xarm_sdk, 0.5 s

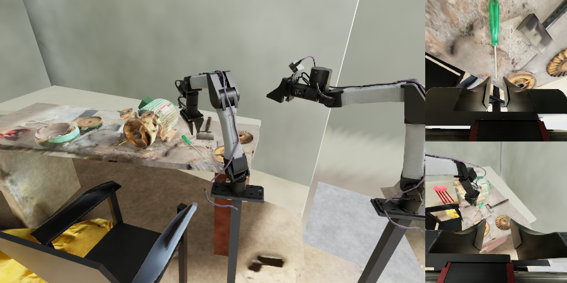R 300 191 317, 51 86 1, 86 -51 0, 60. L 287 550 107, 15 11 -98, 65 -76 1, 29. Camera -756 289 655, 86 14 -49, 16 -99 0
right.set_servo_cartesian([300.4, 191.3, 317.2, -25.9, -89.3, -95.0])
right.set_gripper_position(586)
left.set_servo_cartesian([286.7, 550.5, 107.3, 179.4, -10.5, 40.3])
left.set_gripper_position(286)

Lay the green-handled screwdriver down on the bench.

right.set_servo_cartesian([300.4, 191.3, 317.1, -16.1, -89.3, -104.8])
right.set_gripper_position(584)
left.set_servo_cartesian([281.4, 547.6, 110.2, 179.6, -9.5, 40.3])
left.set_gripper_position(292)
